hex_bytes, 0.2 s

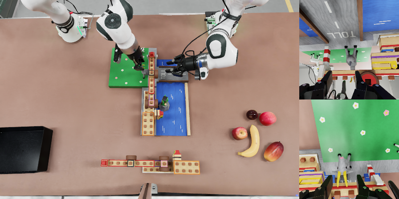R -58 890 520, 26 96 1, 3 -2 100, 49. L 90 905 513, -85 51 15, -17 -1 -98, 47. Camera 1047, -2 94 33, 100 2 0

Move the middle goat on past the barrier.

7FD7FA82E80080080074C8008008008008008007C8
